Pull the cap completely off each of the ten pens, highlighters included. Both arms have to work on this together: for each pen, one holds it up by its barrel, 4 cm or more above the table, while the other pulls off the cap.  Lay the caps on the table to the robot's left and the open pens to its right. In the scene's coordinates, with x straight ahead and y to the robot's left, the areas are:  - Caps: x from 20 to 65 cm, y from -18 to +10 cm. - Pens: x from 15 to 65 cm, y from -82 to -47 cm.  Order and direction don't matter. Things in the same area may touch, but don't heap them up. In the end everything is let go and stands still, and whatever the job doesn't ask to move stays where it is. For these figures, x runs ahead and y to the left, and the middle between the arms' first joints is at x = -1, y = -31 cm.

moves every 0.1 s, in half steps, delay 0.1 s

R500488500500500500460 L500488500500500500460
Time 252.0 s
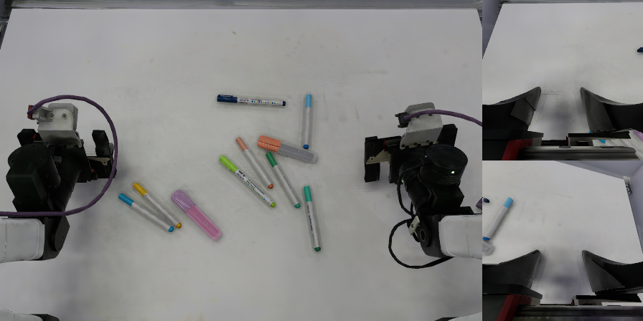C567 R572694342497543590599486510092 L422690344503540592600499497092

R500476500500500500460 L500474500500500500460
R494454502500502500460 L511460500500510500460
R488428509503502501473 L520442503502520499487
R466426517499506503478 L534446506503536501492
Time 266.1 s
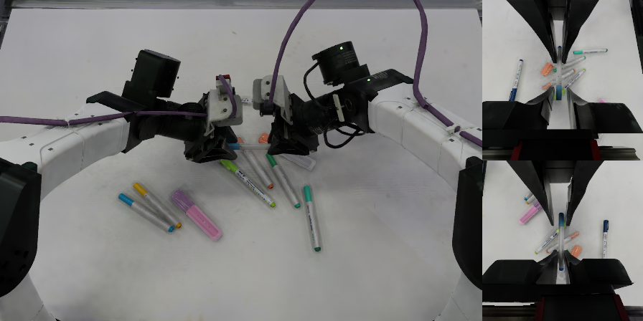C567 R510679335421561499500501600011 L496679336587550499501498400021

L499498498500502500490
L499498498500502500490
L499498498500500500490
R515504499497502497491 L489504498499500503490
R528508500495504493491 L476508498496498506490
R553518499489508489491 L452516499491496510490
R576526497484510485491 L431524494486492514490
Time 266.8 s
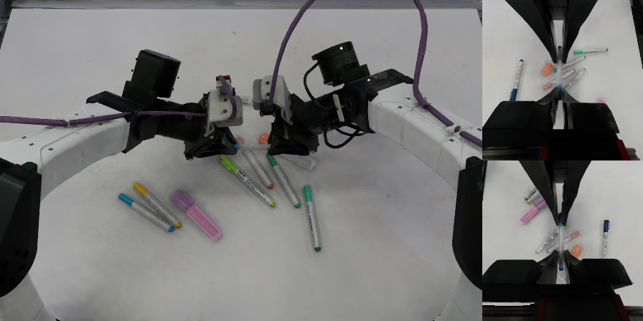C567 R510679335421561499500502600011 L496679336587550499500499400011

R602528498481512484491 L406528495482490515490
R626532499480514482490 L381534496479486519490
R650540505483520479490 L360536502478482521490
R643534505487518483490 L368528503482484515490
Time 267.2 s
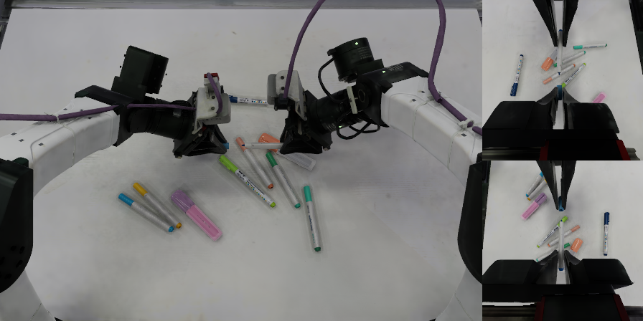C567 R519679336421562500505507600011 L488680337586552500502496400011

R608530504495520491491 L414516511492490507490
R593530507496524495490 L439510530497488503490
R592532516499532496491 L451508551500484500490
R596528528501538497491 L449514569501480497490
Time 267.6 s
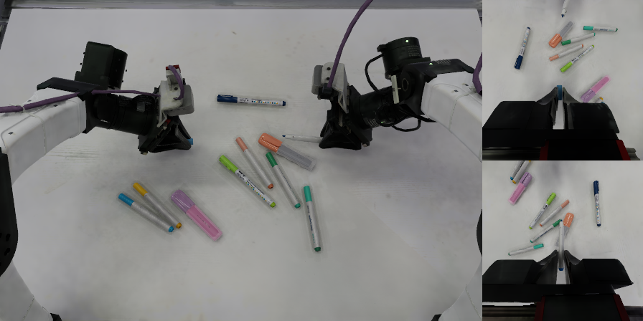C567 R535681340424564508518509598011 L474681341583555505511493401011

R596522534504542499491 L449524575499476498490
R593520537506544498491 L451524579499474498490
R594522539506544498491 L452520581501474497490
R594524539506544498491 L451516585503472497490
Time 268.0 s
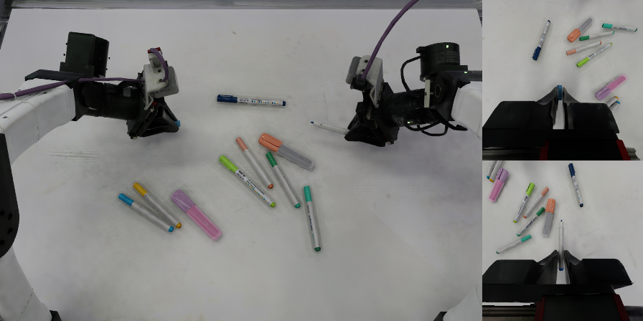C567 R549683345426563524536508593011 L467683352583554514520495402011

R595524541506546498491 L449516586503472497490
R597524540506546498491 L448518588502472499490
R597524540506546498491 L448518588502470499490
R597524542506548498491 L446518589502470499490
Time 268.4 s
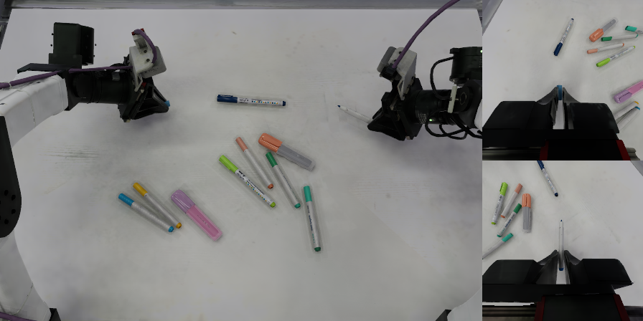C567 R561685352432561541555505584011 L461685364581552526532497405011

R599528541504548499491 L448528582502472499490
R599534539503548497491 L448534578502474499490
R574534525499536498491 L461530554499482498490
R567548519497532497491 L469540537499486498490
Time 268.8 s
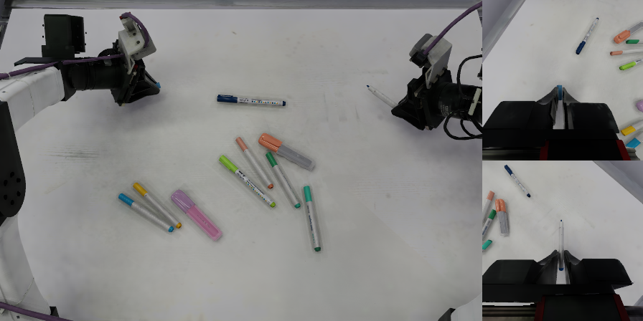C567 R574684360442558557571501571011 L455688376578551536542499409011

R561558513495528498491 L477540528500492500490
R560562511495528498490 L480542525500494500490
R553568505493522498490 L479538519
R543566501493516498490 L482528513
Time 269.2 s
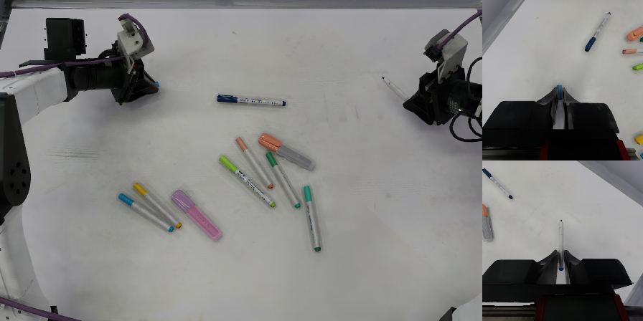C567 R580686364449557564578500562011 L454693379578551537544498410011

R533564498493512498490 L483518511
R528560496493510498490 L485514510
R526556494494508496490 L484518508
R525552493494508496490 L483520506
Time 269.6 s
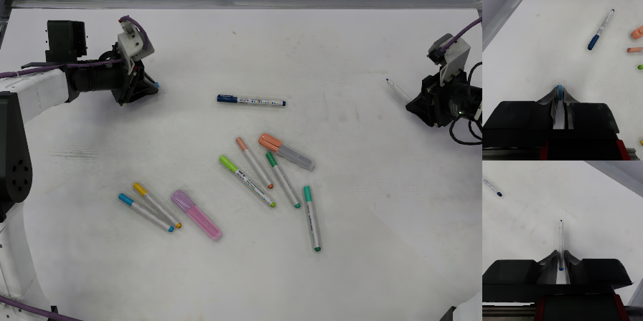C567 R583690365450557565580501560011 L454694380577551538544499410011

R524552491494508496490 L485518506
R524554489494506496490 L484516504
R523554487494506496490 L484514504
R520552486492506497490 L484514504
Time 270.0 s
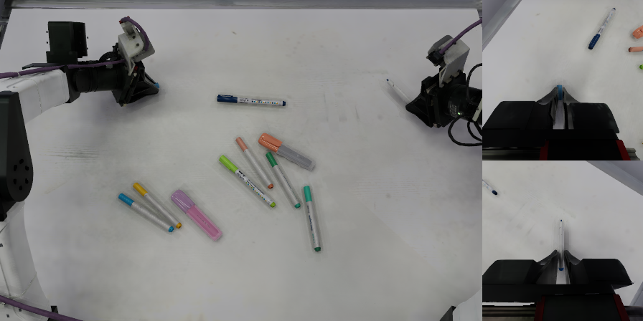C567 R584692366451557566580500560011 L454695380577551538544499410011

R518546485494506496490 L484514504
R517542483494506496490 L486514503
R517542483494506496490 L490510502
R517540483492506497490 L496504501
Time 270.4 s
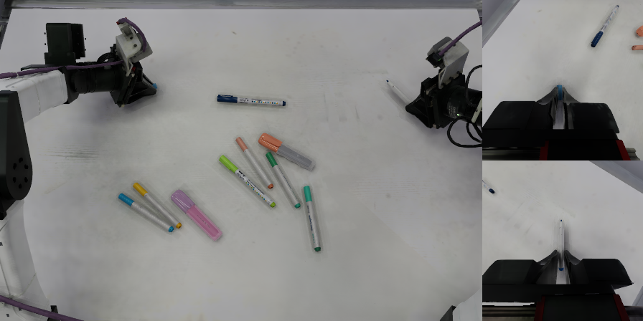C567 R584694366451557566580500559011 L452697380577551539546498411011

R516536485493506498490
R512524491
R505510496
hold
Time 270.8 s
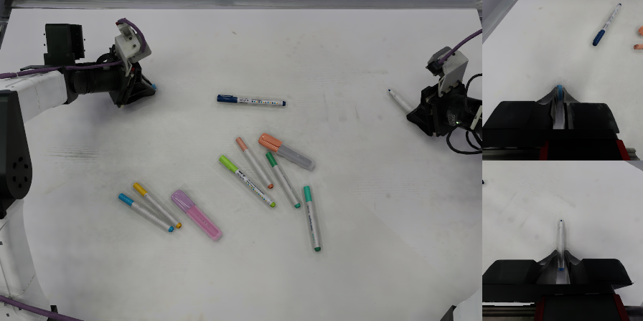C567 R586699364453559566582502557011 L452697380576551539546498411011

hold
hold
hold
R497500499500498500516 L502498499500500500522
R497500499500498500516 L502498499500500500522
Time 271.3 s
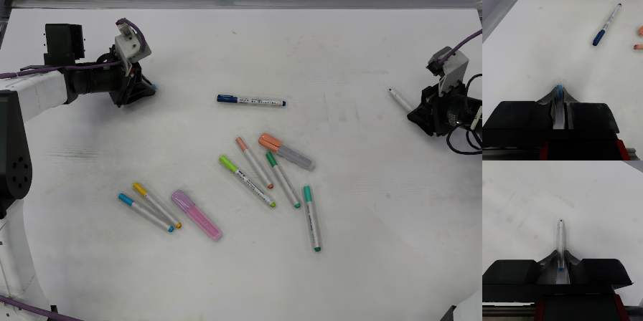C567 R586699364454559566582501557011 L452697380576551539546498411011

R497500499500498500515 L502498499500500500520
hold
hold
hold
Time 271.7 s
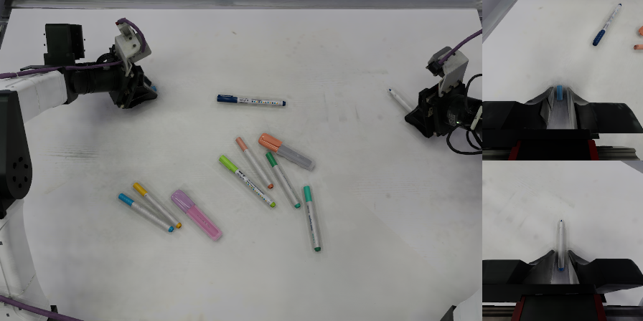C567 R586699364454559566582501557026 L452697380576551539547498412032

hold
R497486499 L500496500
R497472499 L502494499
R497446499 L502484499
R499418498 L502474499
R494396496500502500500 L500452500
R491378499506504498500 L500430500
R476386483507508497500 L503408492
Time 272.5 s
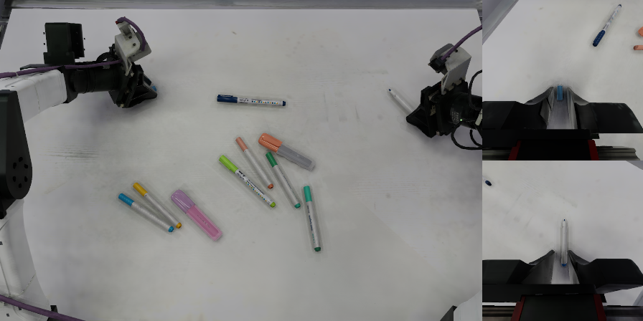C567 R586696362453561563582504557026 L452697381576552539547498412032

R466406466506514498500 L505390485502504499500
R449432451502516499500 L515396462502512499500
R440456437499520503500 L525410441502520499500
R444468442501522502500 L535434418499530498500
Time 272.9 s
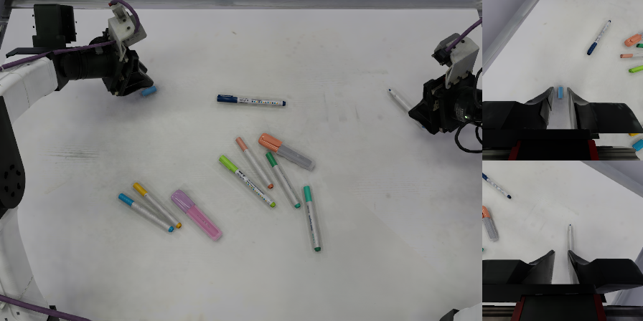C567 R580682356456561566584501554026 L451684380576552539546499411032

R448474447503524501500 L542450403497536497500
R452472452506526500500 L551472386496540495500
R451472455508526499500 L555486376495542493500
R452474454510526498500 L554496372495542493500
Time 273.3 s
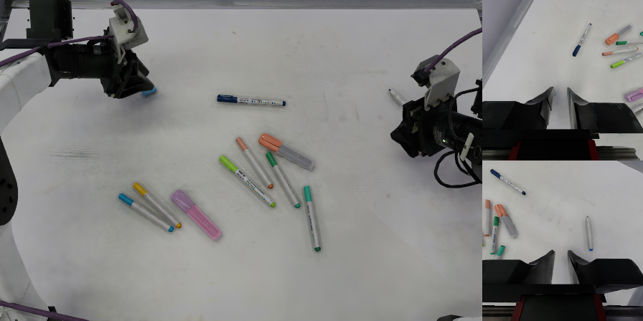C567 R570682344461563567588503548026 L455678371579553530535501406032

R453474456510528498500 L552494379497542493500
R454476458511528500500 L551490382496540491500
R456476457509530501500 L551488382498540490500
R456478457509530501500 L551482380496534491500
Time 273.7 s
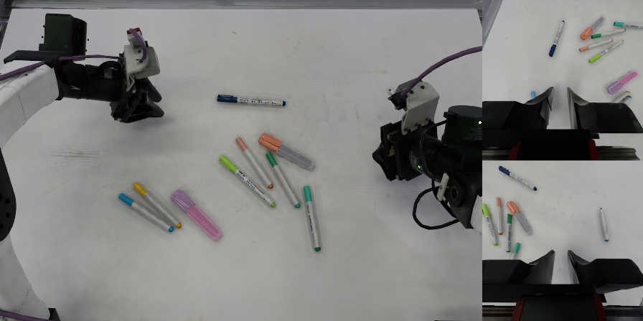C567 R561682334467564570591501542026 L461680358583553516520500402032

R458480456509532501500 L551478380496530491500
R456482452507532502500 L546474395496524491500
R459486449507534502500 L537474411498520488500
R463488448505536502500 L525480437496514489500
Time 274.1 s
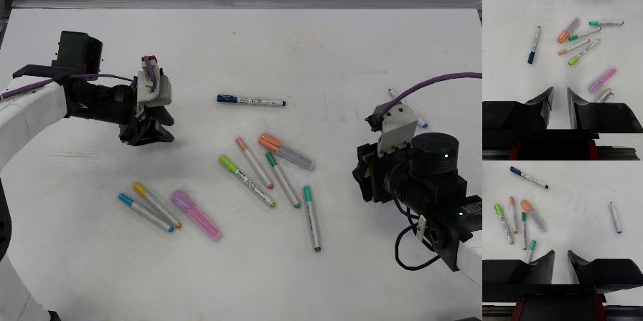C567 R550680324472562573593500536026 L467678344584554506507500400032

R466494444503536501500 L514486454494510490500
R468498444501538502500 L511488466495508491500
R470498443501540502500 L511488468495508491500
R474508443503538501500 L511488466495508491500
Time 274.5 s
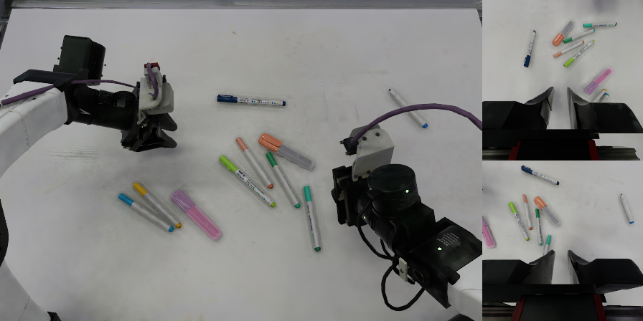C567 R540680315476562575595500530026 L469678342585553505505501400032

R481514450504538500500 L511488468494506490500
R497510469504534500500 L510490470495506491500
R503514480504532500500 L507492478495504493500
R506516487506528500500 L505494490
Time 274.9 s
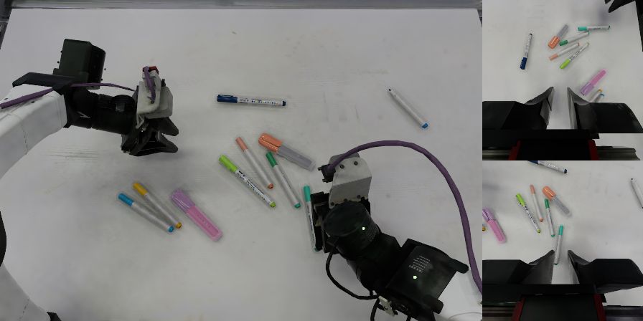C567 R533682305482563576597500523026 L470677339586550502503499400032

R499516487506524500500 L502500495
R497514486506520500500
R500506494507518502500
R506500500507516502500
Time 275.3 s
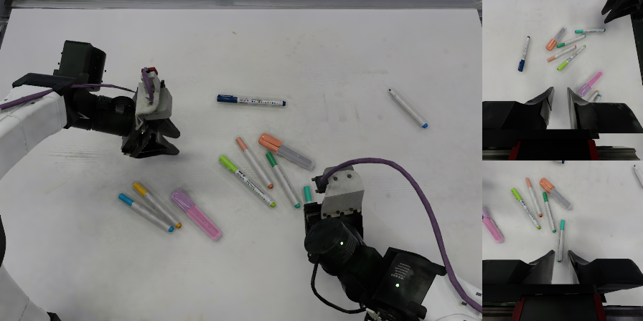C567 R531686302486564576598499518026 L470676337587549501502498400032

R506498500507516502500 L499500503
R506500498506514500500 L499500503
R502504495506512500500
R502504495508512499500
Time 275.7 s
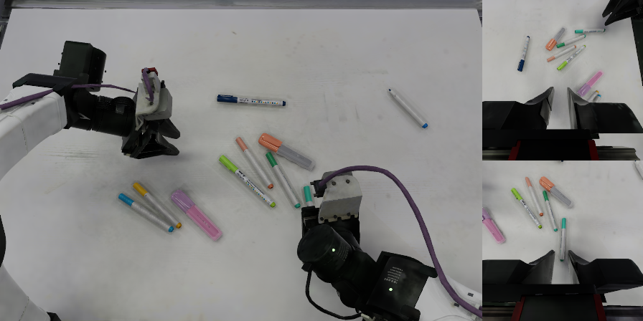C567 R530687301488563576599500515026 L470676337587549500502498400032

R503502497508512499500
R507500502508512499500 L500500504
R510496505508512499500
R512492508508512499500
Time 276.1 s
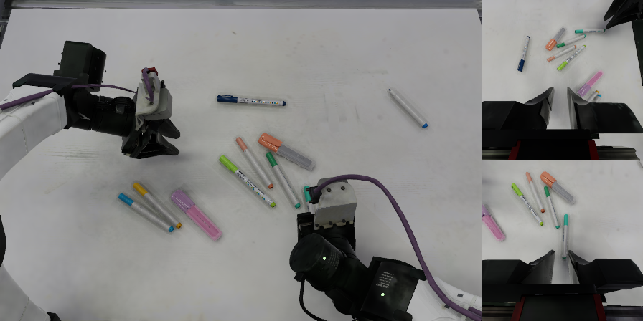C567 R529688299489563576599500515026 L470676337587549500502498400032

R512492508508510499500 L499500503
R511492506506508500500
R509494507506508498500
R508494505506508498500
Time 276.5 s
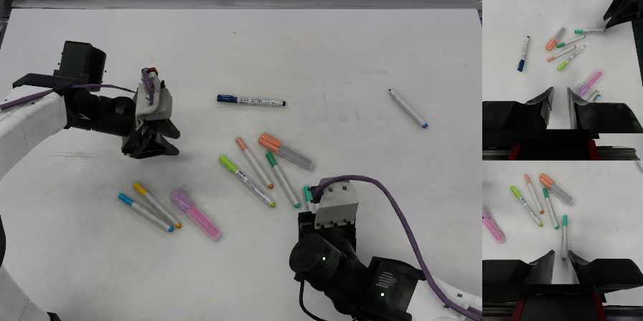C567 R529688300490563577599500513026 L470676337587549501502498400032

R508494503504506499500
R505496502
hold
hold
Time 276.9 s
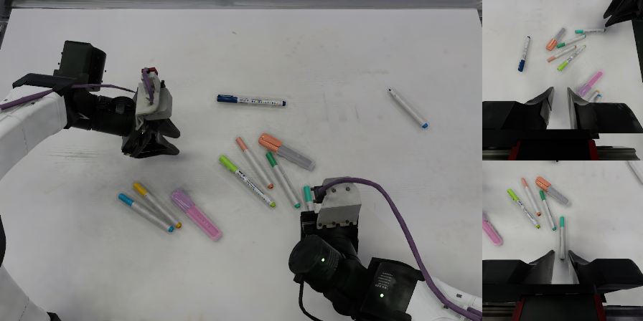C567 R530688300493561579600499510026 L470676337587549501502498400032

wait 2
R496498501
R496498501
R496498501
R496498501
R496498501
R496506506
R497514510
R497528514501496502500
R499540513
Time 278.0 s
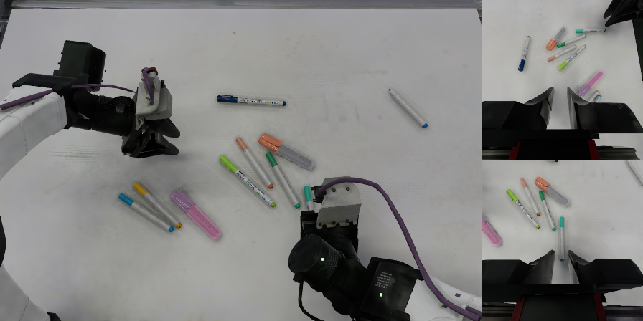C567 R530688301493561579600499509026 L470676337587549501502498400032

R500544511
R493538505499494503500
R489528504500494504500
R490526502501494504500
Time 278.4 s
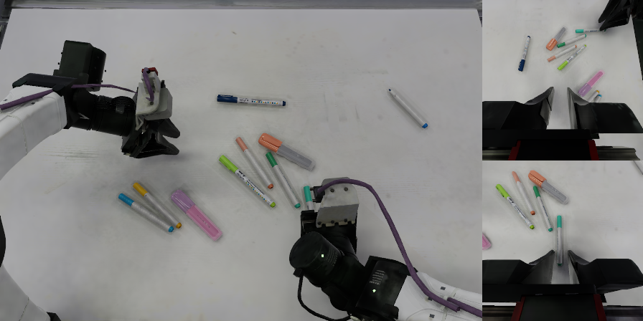C567 R532694302494561579600498509026 L470676337587549501502498400032

R494526500499494503500
R496524500
R496522500
R495524498
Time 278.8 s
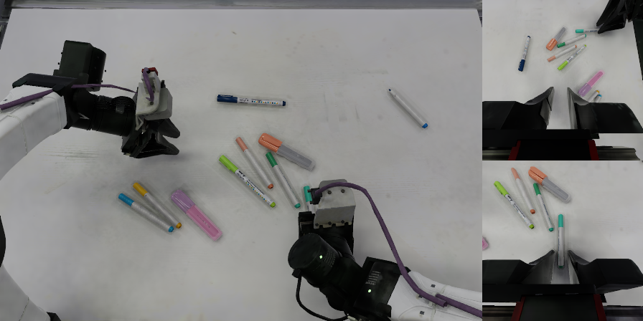C567 R531696303493561579600498509026 L470676337587549501502498400032

R499524496
R499518496
R499512496
R497508497
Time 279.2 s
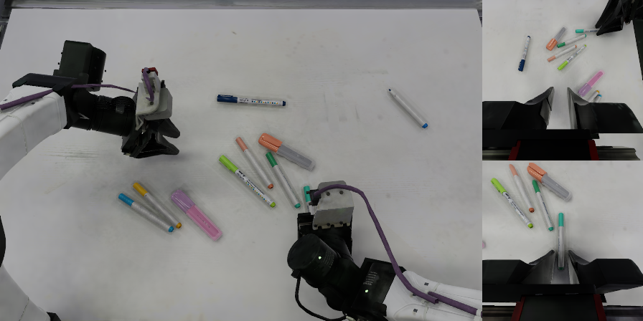C567 R531698303493561579600498510026 L470676337587549501502498400032

R499510496
R500510496
R500510496
R501508497
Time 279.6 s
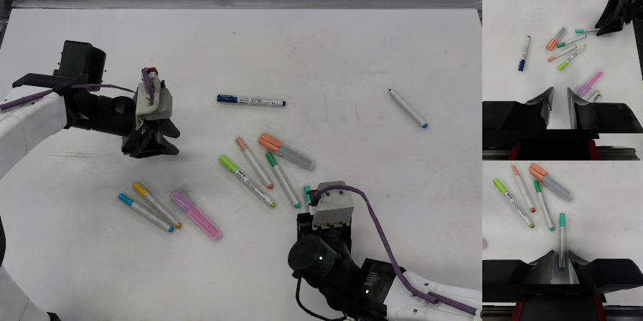C567 R530698303492561579599499511026 L470676337587549501502498400032

R499504498
R501504497
R503504497
R503504497
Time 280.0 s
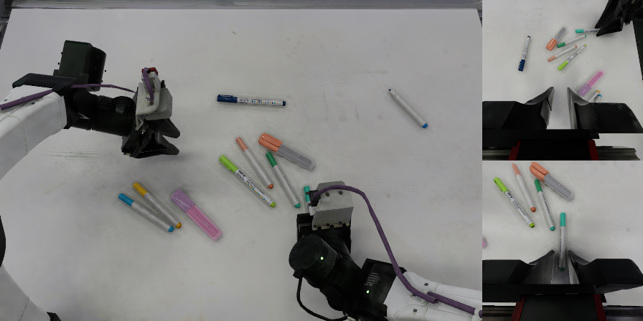C567 R530699303491561579599500511026 L470676337587549501502498400032

R503504497
R503504497
R503504497
R503504497
R503504497
R503504497
R503504497499500498474 L500500500500500500509
R503504497499500498474 L500500500500500500510
R503504497500500500483 L500500500500500500507
R501504497500500500491
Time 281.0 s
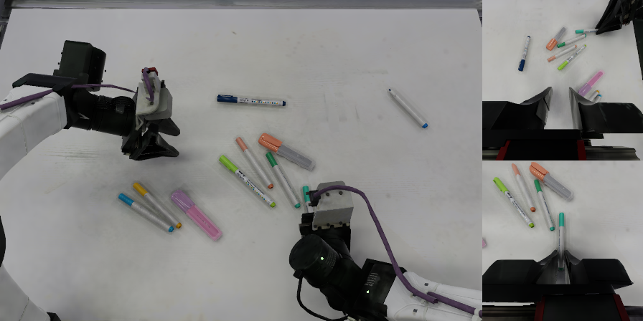C567 R530699303491560579599499511011 L470676337587549501502498400041

R501504497500500500491
R501504497497500499491
R501504497
R503490497
R503476497
R503448497
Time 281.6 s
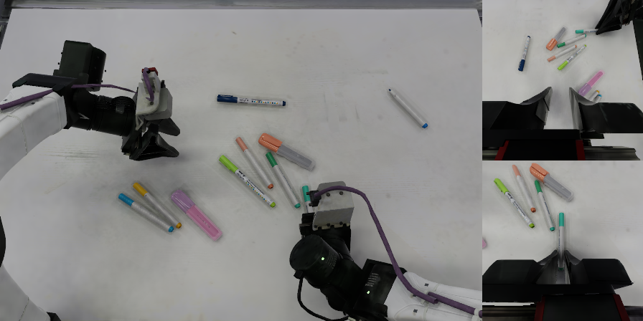C567 R530699303491560579599500511011 L470676337587549501502498400041

R500420500
R490396508
R485382516507500506490
R481402524506490504490
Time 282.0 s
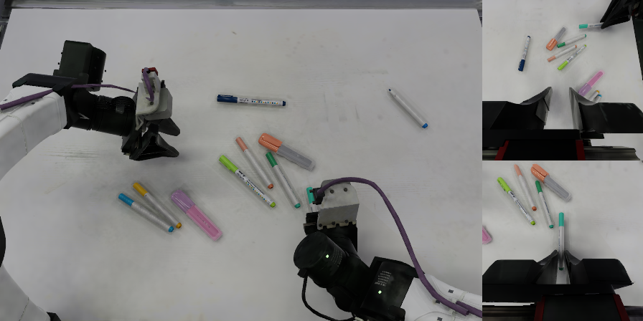C567 R531691301491563577599498513011 L470676337587549501502498400041

R484426530505476502490
R478448538507462502490
R466452545508450503490
R451450551512442508490
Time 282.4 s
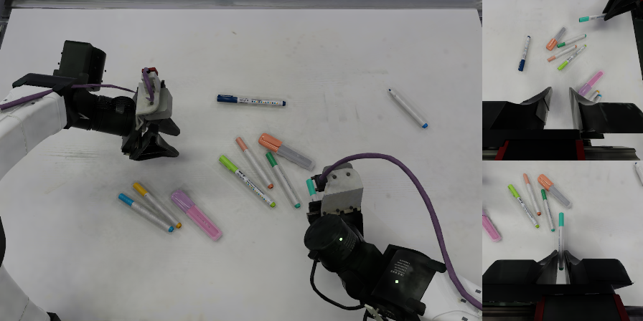C567 R532686302487566574598498519011 L470676337587549501502498400041

R443450554515436511490
R438450556518434513490
R437450558518432513490
R435446559520430514490
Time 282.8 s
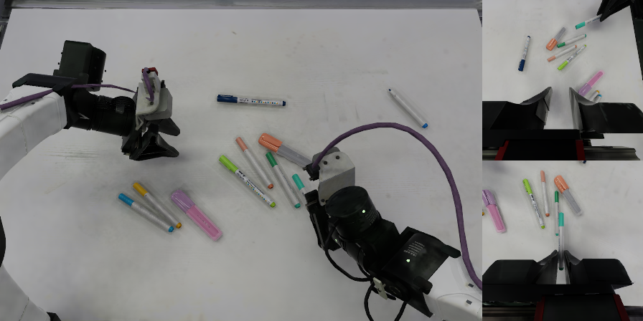C567 R530687307468569565590500544011 L470676337587549501502498400041

R434436564521430516490
R430424569526430518490
R431422571527430520490
R434428568526430518490
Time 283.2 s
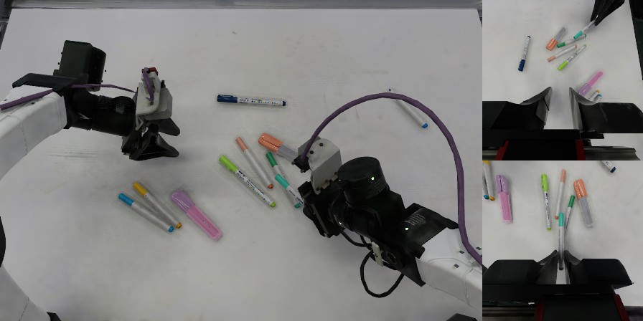C567 R527688310453571552577504564011 L470676337587549501502498400041

R438432567526430518490 L501500502
R441434565525430516490 L517500500
R447440559523432515490 L535498497
R449444558520432514490 L562498495500502500500
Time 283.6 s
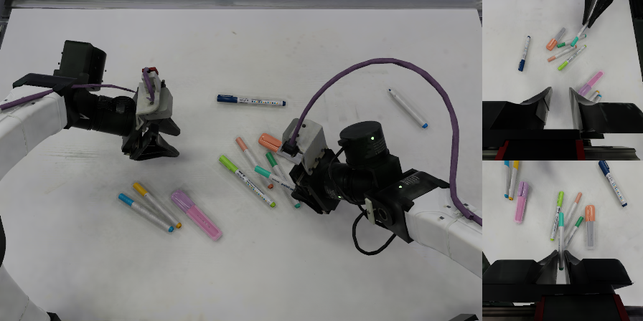C567 R521686318435567535552507585011 L471676337587549501502498400041

R449448558519432512490 L578496496
R448450565517434511490 L584496500502502499500
R451452563517438511490 L575498506
R460456552514450510490 L555500509
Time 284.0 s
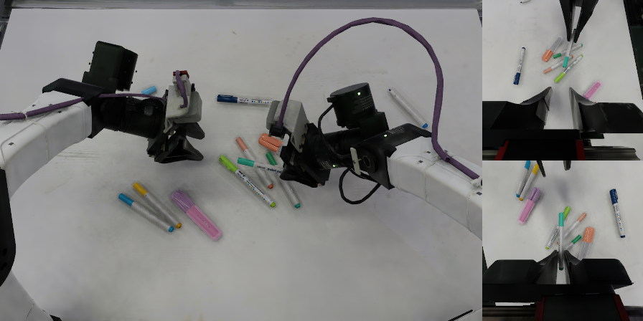C567 R515684327425565516526506596011 L483675335587549497498498400041

R470460535512460510490 L545506513
R476460522512468508490 L537512514501494502500
R481460522512476508490 L535518512
R482460526512480510490 L531520509
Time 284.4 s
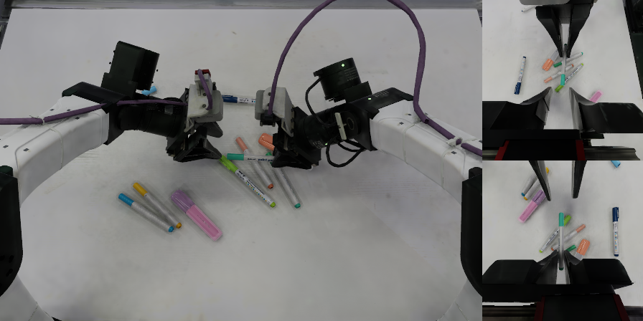C567 R512683331423564502508506599011 L490674335587549498499499400041

R484462525512484510490 L525524510
R485462523512488510490 L515526511
R487462522512492508490 L514528510
R487460522512494508490 L514530510
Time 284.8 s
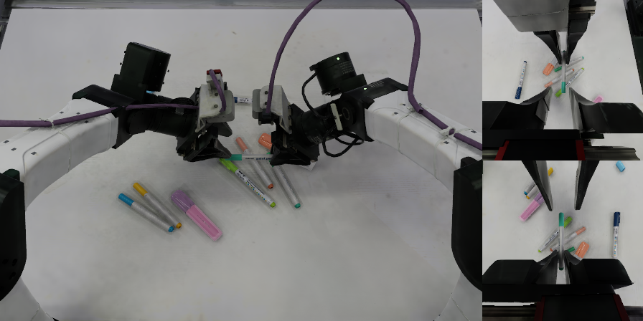C567 R511684332423564498503507600011 L494674335587549499499500400041

R488458524512494510490 L518530508
R488460524512496510490 L520530507
R488466519512496508490 L516528509
R494478511507498506490 L510526509
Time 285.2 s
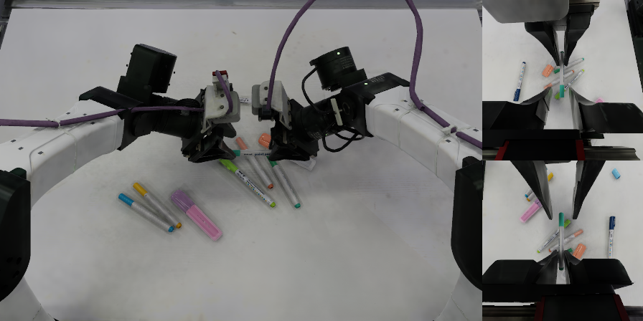C567 R510681334422562498501504600011 L496675335587549499499499400041

R496484506506498504490 L506524510
R498490505 L504524509
R499492503 L504524509
R500494504 L503524507
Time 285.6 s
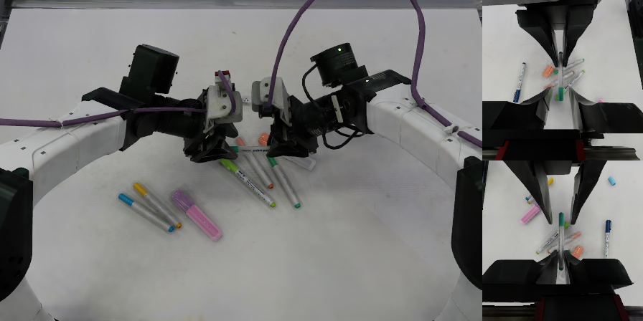C567 R509679334421561498500502600011 L496675336587549499500499400041

R500494504 L503522507
R500494504 L502512506
R499494503 L501502504
R499494503 L501496502
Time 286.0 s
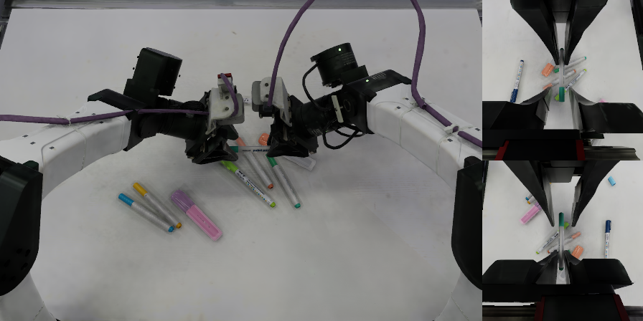C567 R509679334421561498500502600011 L496678336587550499500498400041

R499494503 L501496502
R501496502 L500496500
R501496502 L500496500
R501496502 L500496500
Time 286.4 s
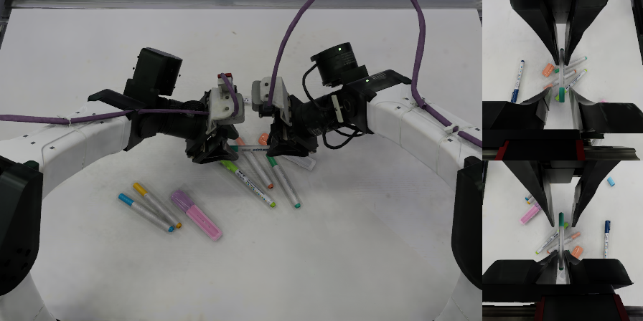C567 R509679335421561499500502600011 L497678336587550500500498400041

hold
hold
hold
hold
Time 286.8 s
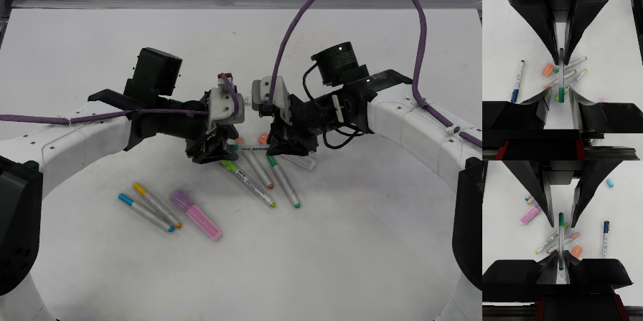C567 R509679335420560499500501600011 L497678336587550500500498400041

hold
hold
L500496500500500500460
L500496500500500500460
L500496500500500500471
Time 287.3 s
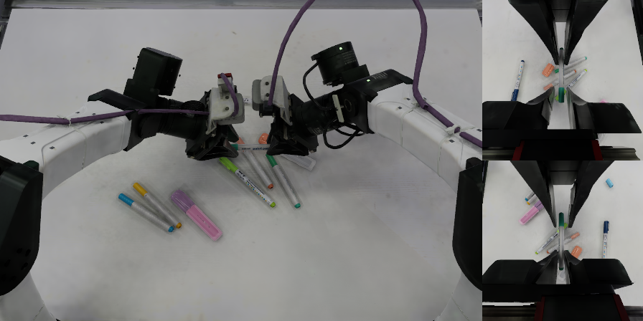C567 R509679335420560499500501600011 L497678336587550499500498400020

R500502496 L501496502502500499490
R500502496 L501496502502500499490
R500502496 L501496502502500499490
R511506496495502498490 L488502502499498503490
R524510495492504495490 L475506503498498505490
R547518495488506490490 L449514502491494510490
R573526496482510486490 L426524498486492514490
